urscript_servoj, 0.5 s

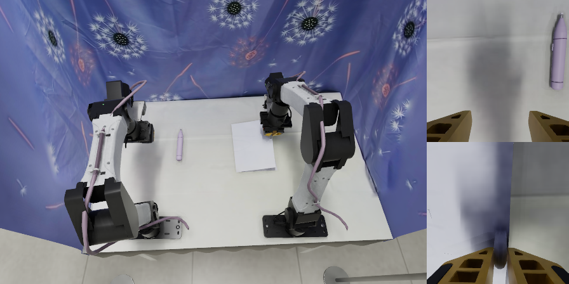R joints 7 107 74 -59 0 7, 327 -187 55, -2 0 -100, 1 -100 0, 9. L joints 9 71 60 -62 3 9, 257 262 155, 29 -1 -96, -1 -100 0, 44. Camera -164 29 870, 49 0 -87, -1 -100 0
servoj([0.1288, 1.8630, 1.2965, -1.0292, 0.0034, 0.1245]) # right
rq_move(231) # right
servoj([0.1526, 1.2466, 1.0508, -1.0815, 0.0551, 0.1548]) # left
rq_move(137) # left

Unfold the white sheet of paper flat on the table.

servoj([0.2867, 1.8549, 1.5826, -1.3077, 0.0015, 0.2895]) # right
rq_move(238) # right
rq_move(134) # left
